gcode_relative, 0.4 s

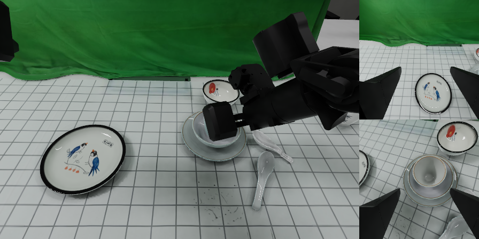R 374 -88 115, 47 31 -83, 36 -92 -14, 85. L 356 303 287, 77 1 -64, 1 -100 1, 84. Camera 96 35 426, 68 -4 -74, -2 -100 3

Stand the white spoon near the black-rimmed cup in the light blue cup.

T1 G91 G1 X-47.1 Y-20.4 Z-30.3 A-4.0 B8.8 C-18.7 S85.2
